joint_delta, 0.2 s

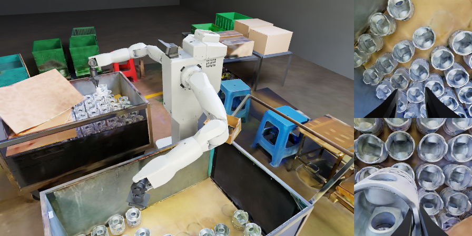R joints -81 -77 88 75 -13 11 82, 574 -582 511, 2 25 -97, 99 12 6, 9. L joints 63 78 -80 -72 -8 -40 61, 548 629 393, 9 -18 -98, -83 53 -17, 31. Torso joints -592. Base. Camera 649 1366 1428, -33 -76 -56, -92 40 0

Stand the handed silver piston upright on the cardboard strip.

R507470508487516553503491 L477473481514524495510501 B500500500
